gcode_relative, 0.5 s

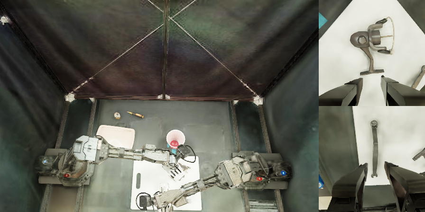R -167 -30 90, 3 -18 -98, 100 5 2, 29. L -30 -51 87, -9 -21 -97, -72 -66 21, 26. Camera -219 12 1239, 44 1 -90, 2 -100 0

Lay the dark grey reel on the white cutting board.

T1 G91 G1 X0.3 Y0.1 Z0.0 A0.0 B0.0 C0.0 S29.6
T2 G91 G1 X0.0 Y0.0 Z0.3 A0.0 B0.0 C0.0 S27.3
